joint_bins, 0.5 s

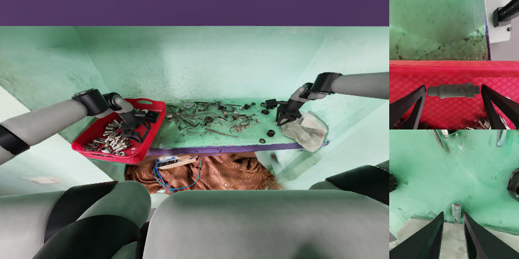R joints 36 136 44 -103 50 19 -63, 517 -367 16, 1 9 -100, 97 -24 -1, 29. L joints 39 103 60 -128 28 14 -81, 427 281 23, -4 -25 -97, -99 14 1, 80. Torso joints 675. Base. Camera 66 64 432, 69 -1 -72, 0 -100 1

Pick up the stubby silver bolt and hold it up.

131 130 130 130 129 128 130 76 128 128 128 128 128 128 128 229 128 128 128 128
